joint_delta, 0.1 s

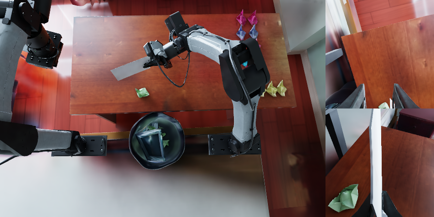R joints 30 127 85 -30 -63 -74, 311 46 145, -33 84 -43, 92 39 7, 8. L joints -4 89 89 -89 -12 -83, 266 329 284, 3 21 -98, 98 -18 0, 29. Camera 2 3 867, 18 -3 -98, -1 -100 3

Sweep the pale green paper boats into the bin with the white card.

R511569597413487475492 L500500500500500500501
